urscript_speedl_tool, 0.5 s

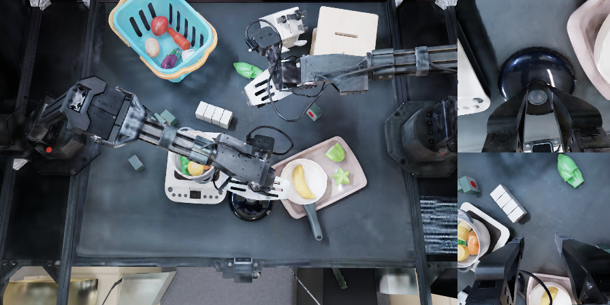R 63 836 377, -34 91 24, 85 18 50, 39. L 49 971 162, -1 100 0, 99 1 -17, 21. Camera 1000, -1 96 27, 100 1 0

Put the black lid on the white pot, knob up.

speedl(in_tool([0.000, 0.000, 0.000, 0.00, 0.00, 0.00]), a=5) # right
rq_move(100) # right
speedl(in_tool([-0.019, -0.005, -0.066, 0.01, 0.00, 0.00]), a=5) # left
rq_move(255) # left
